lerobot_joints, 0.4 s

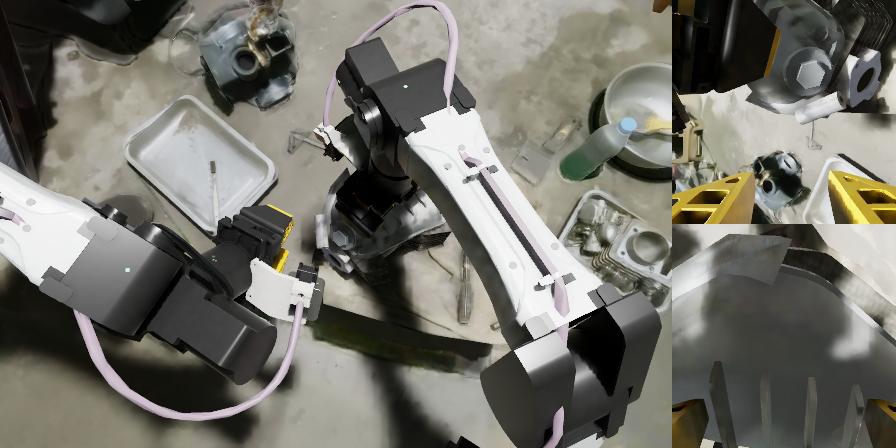R joints 55 129 118 -80 1 -22, 251 28 461, 0 -1 -100, 98 -22 0, 79. L joints -89 71 48 -54 -45 -1, 121 104 509, 71 -16 -69, -70 -19 -68, 36. Camera 39 -24 1064, 23 14 -96, 52 -85 0
{"right_j1.pos": 55.0, "right_j2.pos": 129.3, "right_j3.pos": 118.4, "right_j4.pos": -79.7, "right_j5.pos": 0.7, "right_j6.pos": -22.1, "right_grip.pos": 84, "left_j1.pos": -89.4, "left_j2.pos": 71.0, "left_j3.pos": 48.2, "left_j4.pos": -53.8, "left_j5.pos": -44.7, "left_j6.pos": -0.5, "left_grip.pos": 39}

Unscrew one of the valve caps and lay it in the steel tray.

{"right_j1.pos": 54.9, "right_j2.pos": 128.9, "right_j3.pos": 117.5, "right_j4.pos": -79.7, "right_j5.pos": 0.8, "right_j6.pos": -22.1, "right_grip.pos": 26, "left_j1.pos": -90.0, "left_j2.pos": 78.0, "left_j3.pos": 44.9, "left_j4.pos": -44.1, "left_j5.pos": -49.7, "left_j6.pos": 10.9, "left_grip.pos": 38}
